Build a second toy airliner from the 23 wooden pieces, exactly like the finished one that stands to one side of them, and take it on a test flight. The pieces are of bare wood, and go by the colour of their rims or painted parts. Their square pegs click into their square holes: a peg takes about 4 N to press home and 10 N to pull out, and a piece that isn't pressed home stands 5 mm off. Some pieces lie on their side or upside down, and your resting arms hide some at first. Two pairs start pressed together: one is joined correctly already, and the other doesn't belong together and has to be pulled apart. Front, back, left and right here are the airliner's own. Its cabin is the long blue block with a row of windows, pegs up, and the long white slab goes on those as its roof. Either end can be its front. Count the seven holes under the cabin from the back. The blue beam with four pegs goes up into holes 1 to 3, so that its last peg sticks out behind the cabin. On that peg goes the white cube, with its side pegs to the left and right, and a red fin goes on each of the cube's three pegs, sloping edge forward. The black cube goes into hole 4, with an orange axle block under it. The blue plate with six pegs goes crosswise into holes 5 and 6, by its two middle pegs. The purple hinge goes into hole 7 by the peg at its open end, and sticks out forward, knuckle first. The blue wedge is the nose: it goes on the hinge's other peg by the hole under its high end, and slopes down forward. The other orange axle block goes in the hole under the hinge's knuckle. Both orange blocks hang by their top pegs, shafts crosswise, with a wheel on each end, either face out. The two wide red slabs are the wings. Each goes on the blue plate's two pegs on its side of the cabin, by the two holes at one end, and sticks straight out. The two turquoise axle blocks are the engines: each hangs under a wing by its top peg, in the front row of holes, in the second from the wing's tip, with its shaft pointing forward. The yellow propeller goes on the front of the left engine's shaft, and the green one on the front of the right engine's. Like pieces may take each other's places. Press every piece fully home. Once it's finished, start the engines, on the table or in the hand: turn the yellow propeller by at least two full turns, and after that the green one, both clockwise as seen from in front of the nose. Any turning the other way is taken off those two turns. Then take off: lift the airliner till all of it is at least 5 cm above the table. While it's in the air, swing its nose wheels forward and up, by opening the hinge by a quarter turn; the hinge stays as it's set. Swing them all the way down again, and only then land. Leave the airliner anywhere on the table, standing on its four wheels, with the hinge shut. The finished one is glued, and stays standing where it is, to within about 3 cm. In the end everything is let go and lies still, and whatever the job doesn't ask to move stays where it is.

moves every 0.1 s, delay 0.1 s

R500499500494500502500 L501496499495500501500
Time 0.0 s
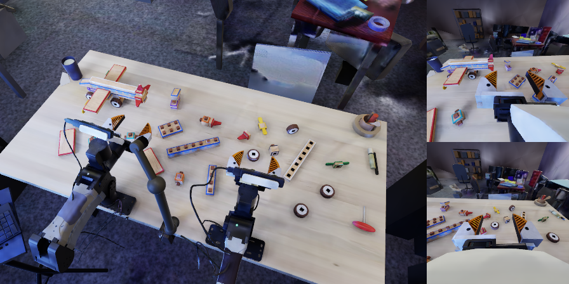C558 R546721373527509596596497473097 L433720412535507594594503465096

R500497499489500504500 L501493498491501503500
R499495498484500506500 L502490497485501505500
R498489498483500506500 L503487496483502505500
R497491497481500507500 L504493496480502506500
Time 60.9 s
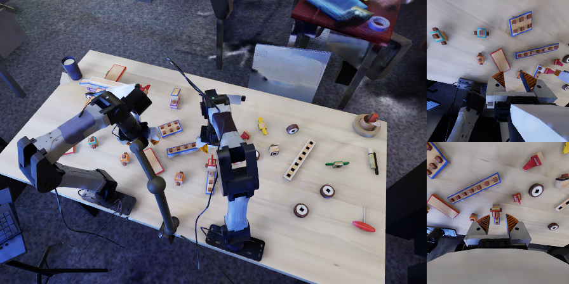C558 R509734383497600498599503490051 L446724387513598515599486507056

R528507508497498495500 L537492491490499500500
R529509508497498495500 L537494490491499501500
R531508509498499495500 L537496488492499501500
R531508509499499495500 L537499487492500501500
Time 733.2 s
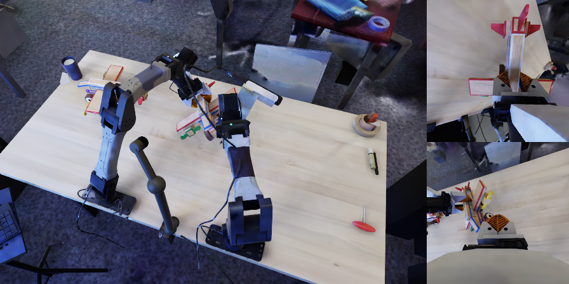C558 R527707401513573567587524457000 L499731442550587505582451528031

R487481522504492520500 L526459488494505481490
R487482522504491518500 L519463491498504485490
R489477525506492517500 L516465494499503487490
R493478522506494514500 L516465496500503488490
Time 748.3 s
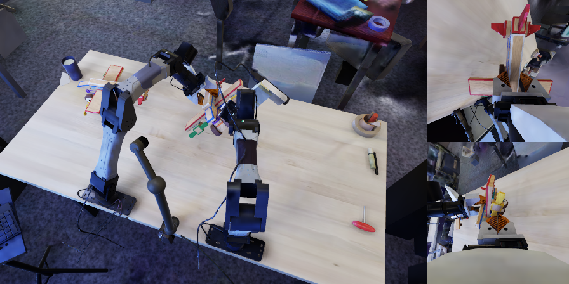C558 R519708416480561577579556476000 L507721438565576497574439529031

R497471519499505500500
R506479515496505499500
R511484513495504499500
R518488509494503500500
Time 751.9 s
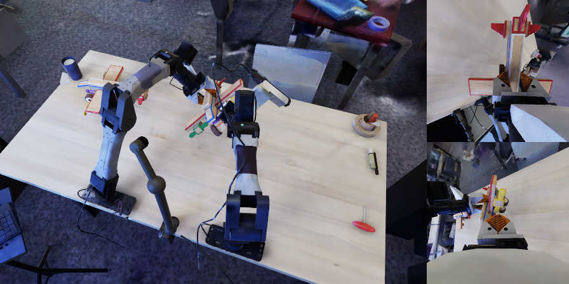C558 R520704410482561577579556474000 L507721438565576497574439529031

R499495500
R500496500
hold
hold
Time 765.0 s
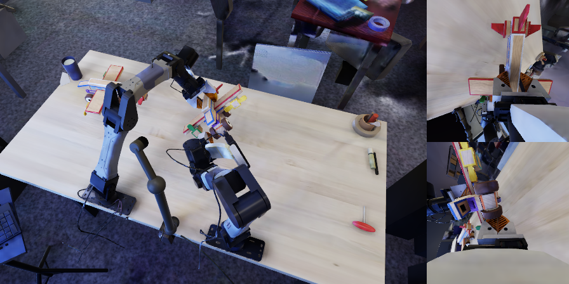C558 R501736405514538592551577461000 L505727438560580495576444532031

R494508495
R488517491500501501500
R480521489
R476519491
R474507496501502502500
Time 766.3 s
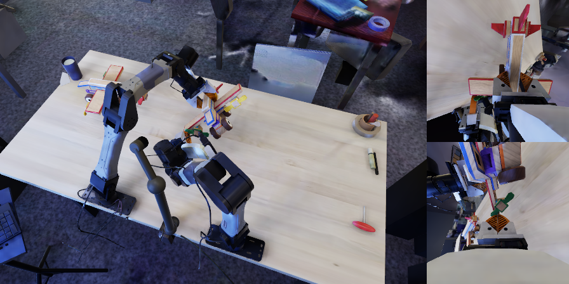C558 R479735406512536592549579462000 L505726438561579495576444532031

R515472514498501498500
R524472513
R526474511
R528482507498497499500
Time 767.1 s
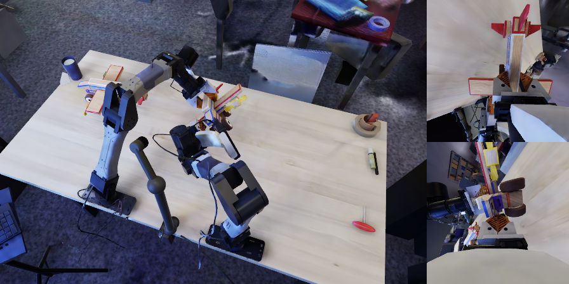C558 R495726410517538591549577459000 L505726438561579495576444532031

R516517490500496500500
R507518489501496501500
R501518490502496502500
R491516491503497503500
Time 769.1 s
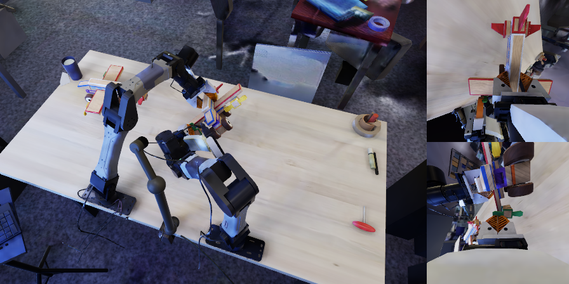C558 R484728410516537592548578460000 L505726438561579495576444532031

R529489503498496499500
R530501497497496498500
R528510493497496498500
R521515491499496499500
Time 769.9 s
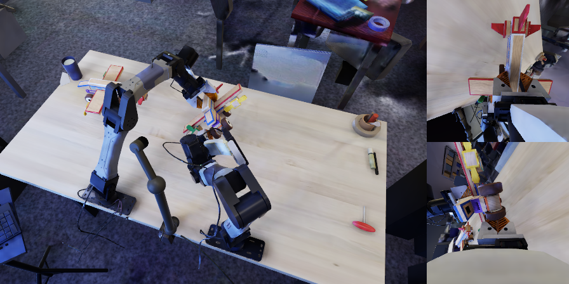C558 R501735405517541590551575457000 L505726438560579495576444532031

R485516491504497503500
R476515493503498502500
R473512495503500503500
R471503499503502503500
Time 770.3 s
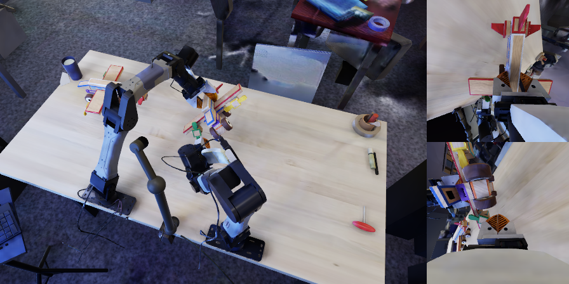C558 R497743401513540590552575459000 L505726438560579495576444532031

R470497502503503503500
R470486509504504503500
R474482511503504503500
R484483511502504502500
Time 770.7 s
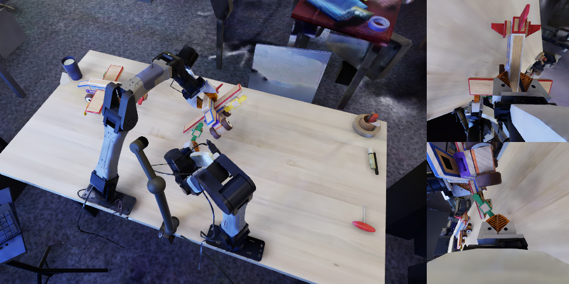C558 R486744401511539591552576461000 L505726438561579495576444532031

R493487502500504500500
R498490493498503498500
R499488485498502498500
R499481481
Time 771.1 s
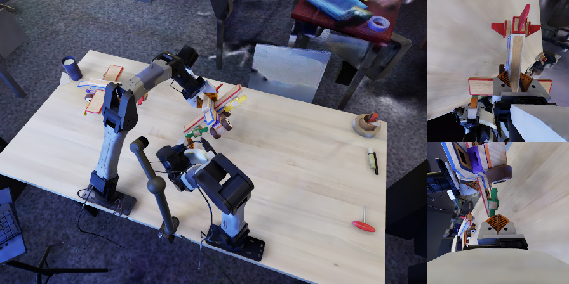C558 R482741401513539591551577461000 L505726438561579495576444532031

R501481487
R504488493
R506496499499503499500
R504497500
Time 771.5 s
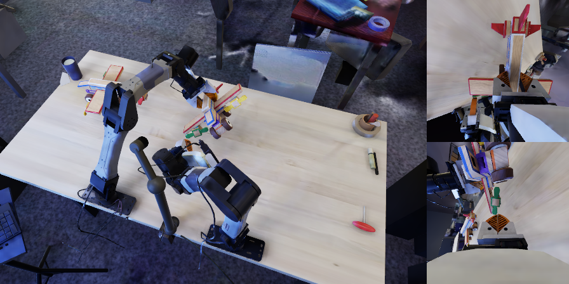C558 R481737397512538592550577461000 L505726438561579495576444532031

R503495501
R502495501
R501494502
R501493502
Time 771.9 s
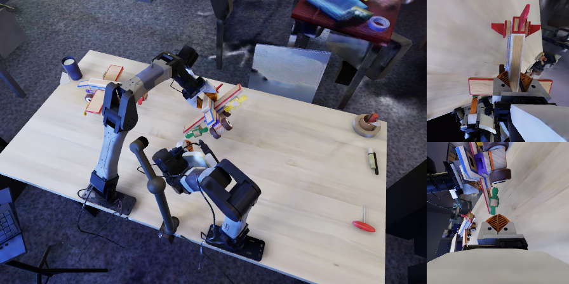C558 R482737396514539591551576460000 L505726438561579495576444532031

R501494502
R501497501
hold
hold
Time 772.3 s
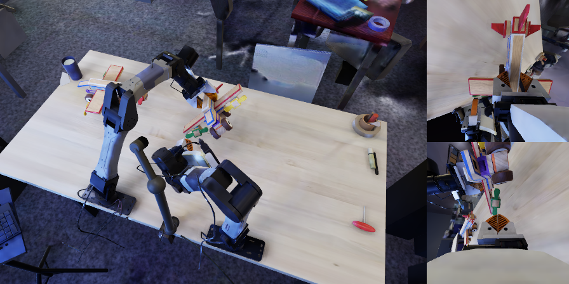C558 R481736397514539591550577460000 L505726438560579495576444532031

hold
R499498494
R499495488499499499500
R500495481497498496500
R500497476495496493500
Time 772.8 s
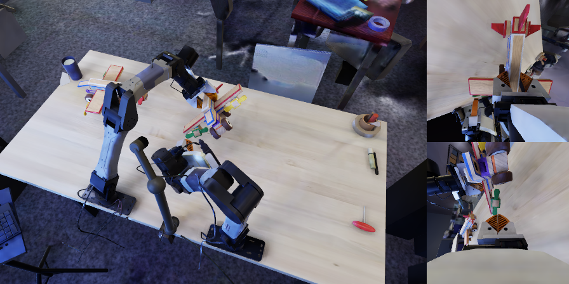C558 R481735395514539591550577460000 L505726438560579495576444532031

R502504474492494487500
R505510475490493483500
R508513476489491479500
R510514477488490476500
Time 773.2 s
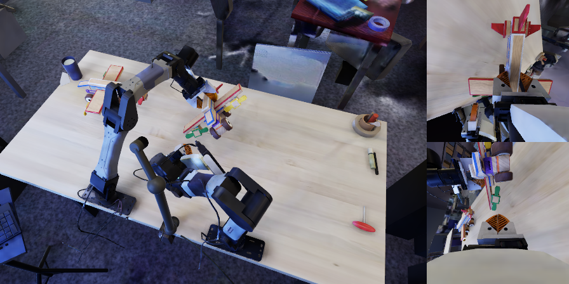C558 R481734388512542590558570459000 L505726438560579495576444532031

R511514479487489474540
R512516480486488473540
R512516482486488473540
R510514483486487474540
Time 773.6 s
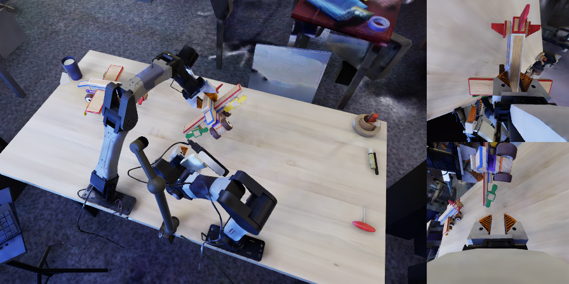C558 R485736383515548586575551458042 L505726438560579495576444532031

R509511485487486474540 L494488506503498501490
R508510486487486475530 L489476511506495502490
R507508488487486474514 L480466514512493505490
R506506490487486474506 L473455519519492507490
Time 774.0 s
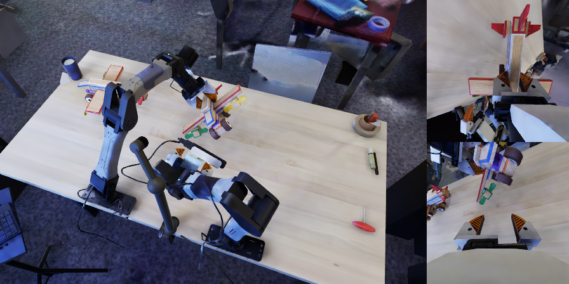C558 R489738380519553583588528462092 L504726437559580495577446533031

R504502492488485474500 L469453517523494510490
R503500494489485473500 L467459513524496513490
R497492499492484473500 L468474507523500516490
R491484504495484473500 L469487502521504519490
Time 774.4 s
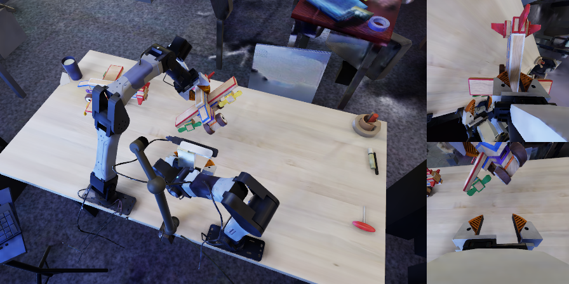C558 R490736379522555581596504472095 L496713438554584511579446527031

R483476509500485477500 L472499496519508522490
R481475511503488481500 L476506492516510522490
R486483508503492485500 L481508496513508519490
R487486507504494489500 L481508499511507517490
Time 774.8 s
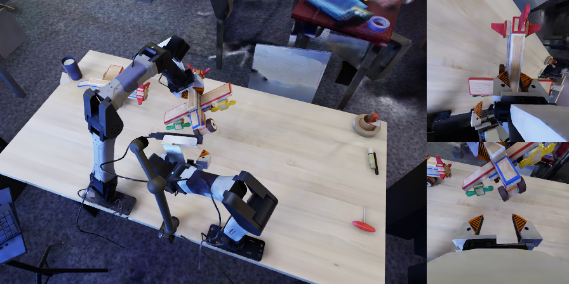C558 R485728382520550584598488484095 L490710434543589518588455513031

R486488507505496493500 L481506503511506516490
R485487507505496496500 L482505503511506515490
R485488507505497497500 L483504503510506514490
R489492505504498498500 L487503505509504511490
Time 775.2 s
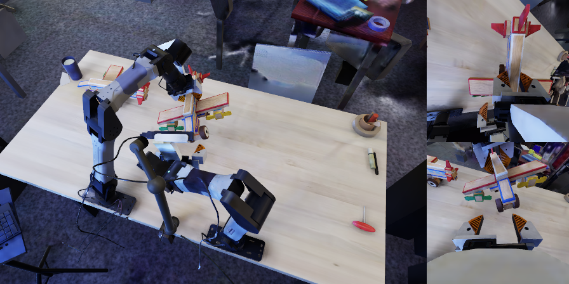C558 R482723383519546587598483488095 L487712430535592519593464504031

R492497503503498498500 L487504505509504511490
R494501502 L486505505508504512490
R495503501 L486505504508504512490
R496504501 L486505504508505512490
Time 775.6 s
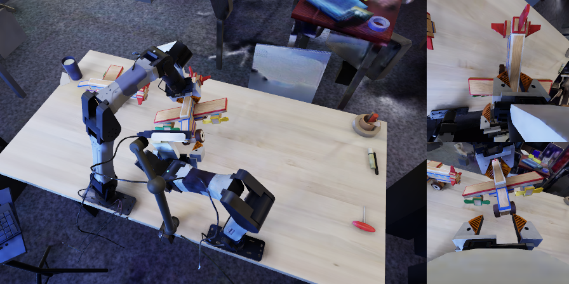C558 R480721384518543588598483488095 L486712428532593518595468498031

R496504500 L485505504508505513490
R497505500 L485505504508505513490
R499504500 L486505506508503511490
R500503500 L487504507507501510490
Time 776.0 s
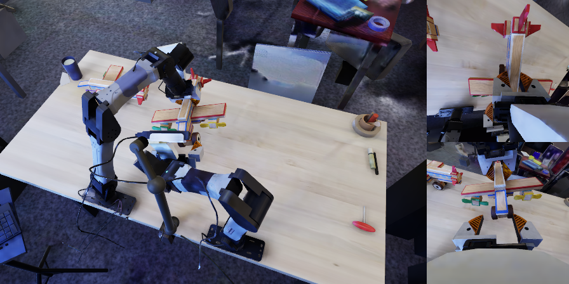C558 R479722385518543589598482489095 L485713426528594518596473492031

R501502499 L488503509507500508490
R502502499 L489502510507500508490
R502503499 L490502510507500508490
R502503499 L490502510506500507490
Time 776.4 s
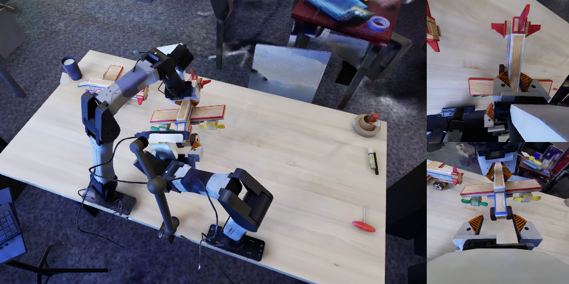C558 R479721385517542589598482490095 L484714426527594519596474491031

R502503499 L491502510506499507490
R502502500 L492501509505498506490
L493501507504498504490
L496501505502499503490
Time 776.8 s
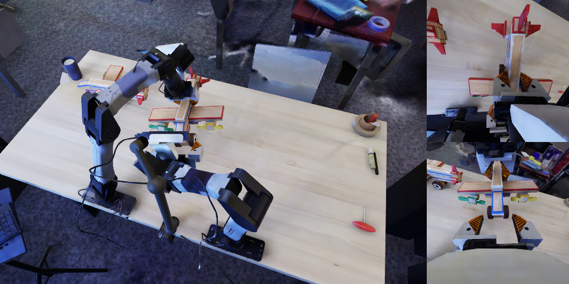C558 R479722385518542589598481490095 L483714427523595522597479490031

L498501503
hold
hold
hold
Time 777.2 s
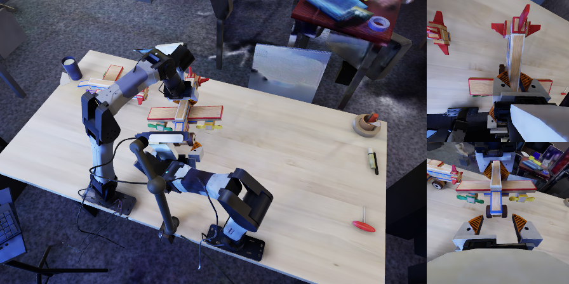C558 R479722385518543589598481490095 L482714428521595524598481490031

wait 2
R499503507
R500507514500501501500
R500509519
R499510520
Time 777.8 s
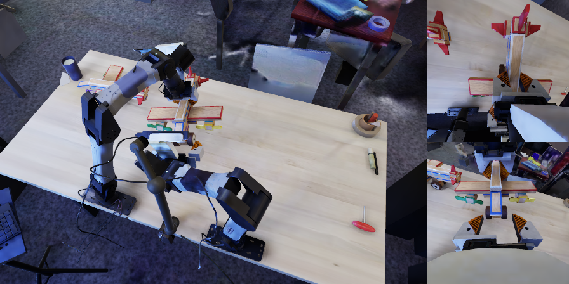C558 R480723387519542589597480488095 L482714428521595524598481490031

R496508517499498502500
R494504511499498503500 L501502501
R494504510499497503500 L500503501
R495504509499497503500 L500502501
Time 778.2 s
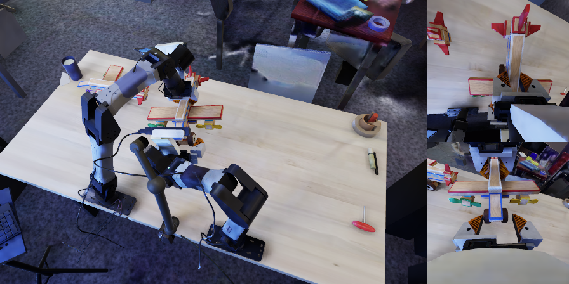C558 R481725391521542588597480487095 L482713428521595524598481490031

R496505510499498503500 L500503501
R496506510499498502500 L501502500
R495506510499498502500
R495506509499497502500
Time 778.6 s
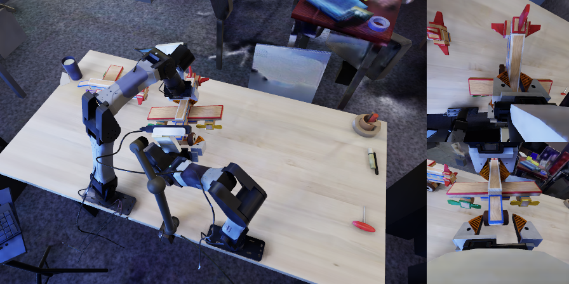C558 R482726394521542589597480487095 L482714428521595524598481490031

R495504506499497503500
R495503504499497503500
R494502503499498503500
R494501503499498503500
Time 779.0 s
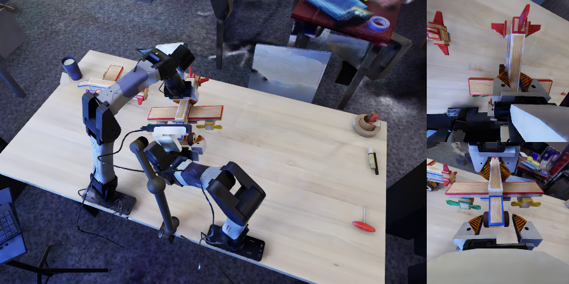C558 R482727395520542589597480487095 L482714428521595524598481490031

R495501502499498503500
R495501502499498503500
R495501502
R496500502
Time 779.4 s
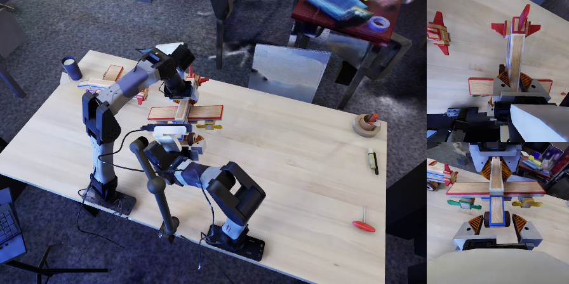C558 R481727395519543588597481489095 L482714428521595524598481490031

R498500501
hold
hold
hold
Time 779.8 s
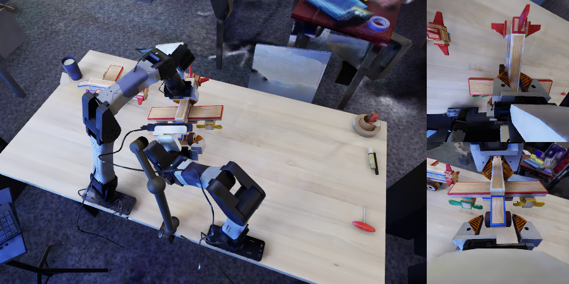C558 R480728395517543588598482490095 L482714428521595524598481490031

hold
R500499500501501500460
R500499500501501500460
R500499500501501500460
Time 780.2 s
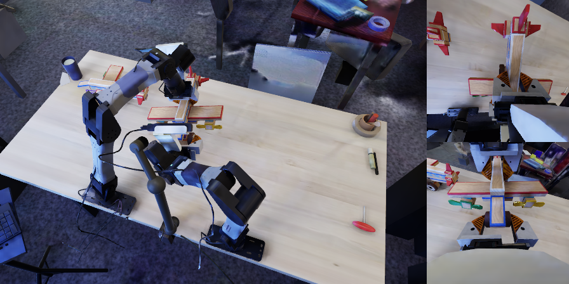C558 R481728395518543588598482489077 L482714428521595524598481490031

R500499500500500500460
R500499500500500500460
R500499500500500500460
hold
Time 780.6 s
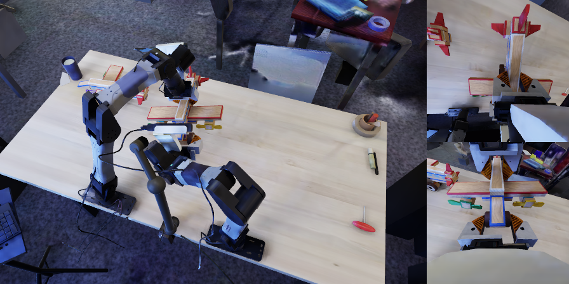C558 R481728395518543588598482489076 L482714428521595524598481490031

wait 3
R499501499499500499490 L501497507503499499490
R499504497498499499490 L503494514506498498490
R498503492 L503493519508497497490
R498502488 L505491522510497497490
R497499485499500500490 L506493521509498497490
R496495483500500501490 L506494519508498497490
R495491483501499501490 L506495516507498497490
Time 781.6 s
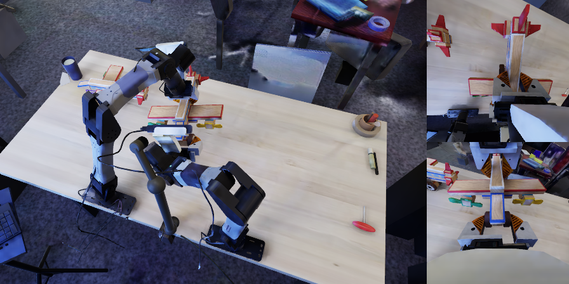C558 R480728394519543588598482488076 L482713429521594526598481490031

R495487484501499502490 L506497515506498498490
R495483485502500502490 L506498514506499498490
R495480486502500503490 L505499513505499498490
R495477488503500503490 L505500511504499498490
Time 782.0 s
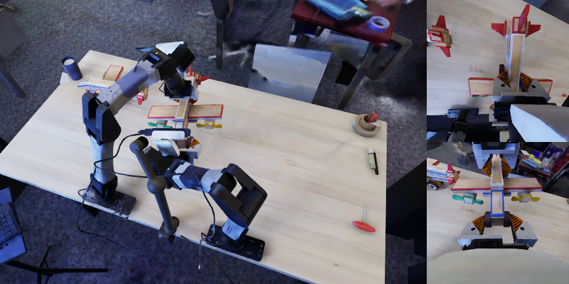C558 R480726390519543588598482488076 L482713429521594526598482490031

R495474489504500503490 L505501509504499499490
R495471491504501504490 L504502507503499499490
R495469493505501504490 L504503506502499499490
R496467495505502504490 L502504505501499500490
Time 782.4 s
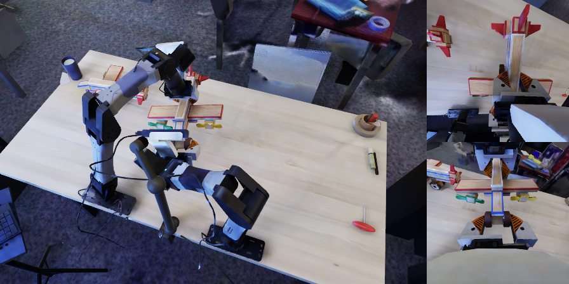C558 R479723387519543588598482488076 L482713429521594526598482490031

R496467497506502504490 L502505503
R497469499506502504490 L502505502500500500490
R498472500507502504490 L502505502
R499476500507501504490 L502505503
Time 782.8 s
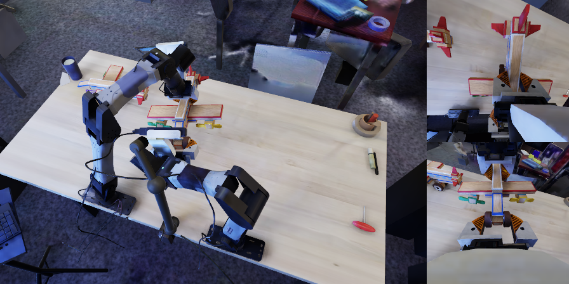C558 R477720386519544588598482488076 L482713430520594526598482489031

R500477500507501504490 L502505503
R500477501507501504490 L501505503
R500481500505501503490 L501504501
R501485499504501502490 L501503499499499500490
